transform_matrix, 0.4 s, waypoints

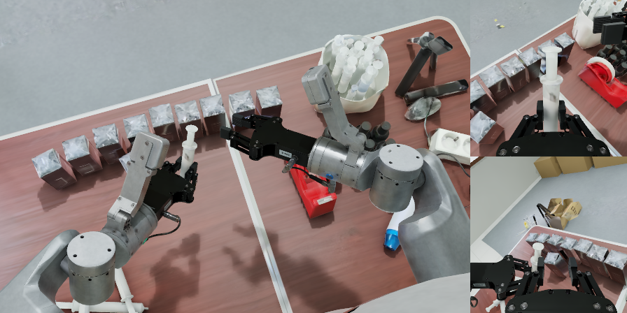R 428 -36 291, 66 71 -24, 56 -69 -47, 32. L 412 59 223, 57 -60 -56, -67 -74 10, 19. Camera 144 56 1012, 31 -10 -94, -31 -95 0
right matrix: 0.497 0.558 0.665 0.428 -0.173 -0.687 0.706 -0.036 0.850 -0.466 -0.245 0.291; gripper: 0.032
left matrix: 0.473 -0.670 0.572 0.412 -0.318 -0.735 -0.598 0.059 0.822 0.101 -0.561 0.223; gripper: 0.019

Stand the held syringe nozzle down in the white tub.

right matrix: 0.497 0.557 0.665 0.428 -0.173 -0.688 0.705 -0.036 0.850 -0.465 -0.245 0.291
left matrix: 0.379 -0.718 0.584 0.426 -0.338 -0.695 -0.635 0.040 0.862 0.043 -0.506 0.229; gripper: 0.006
